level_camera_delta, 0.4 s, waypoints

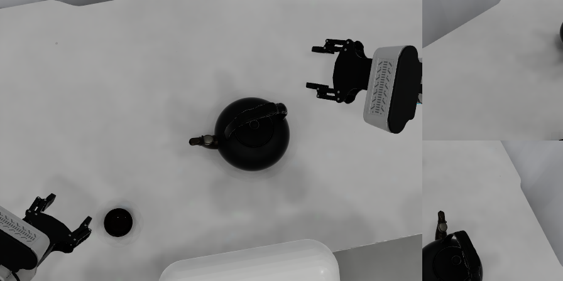R 162 786 327, -61 69 39, 13 -39 91, 48. L -230 897 125, 25 76 60, 85 13 -51, 62. Camera 1018, 0 96 26, 100 0 0

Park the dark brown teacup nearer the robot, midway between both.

R470502478484477452499 L520521470470519516500
